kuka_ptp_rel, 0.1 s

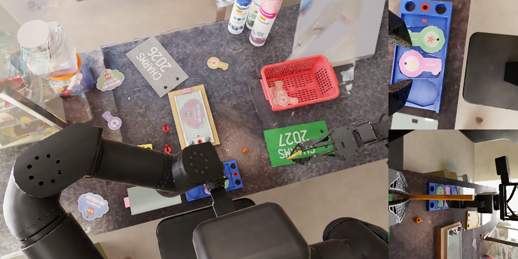R joints 55 -55 -45 -126 -37 0 79, 229 -255 104, 1 87 -49, 100 -1 0, 6. L joints -119 18 -122 -136 16 25 -54, 247 -2 19, 0 0 -100, -13 99 0, 51. Camera 166 54 931, 25 -6 -97, -25 -97 0

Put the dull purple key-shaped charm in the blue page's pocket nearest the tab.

R: GRIP(0.0)
L: PTP_REL {A1 -1.64, A2 1.48, A3 1.46, A4 -0.35, A5 1.19, A6 -1.18, A7 -1.46}
L: GRIP(58.4)
